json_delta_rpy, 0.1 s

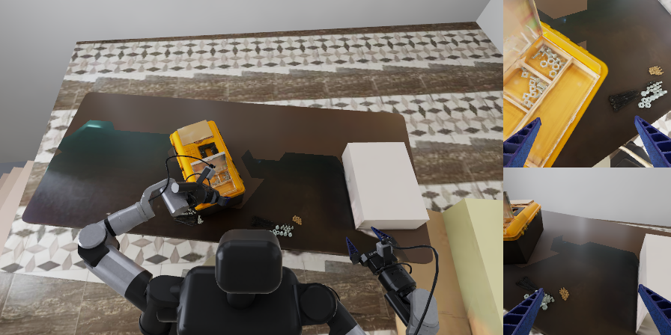R 248 -423 336, 90 35 -25, 37 -93 2, 103. L 452 110 259, 45 -49 -74, -55 -81 20, 103. Camera -93 -38 1390, 51 1 -86, 0 -100 -1

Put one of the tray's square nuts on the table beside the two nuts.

{"left": {"position": {"x": 6.3, "y": 4.9, "z": 2.0}, "rotation": {"roll": 1.9, "pitch": -1.0, "yaw": 0.7}}}
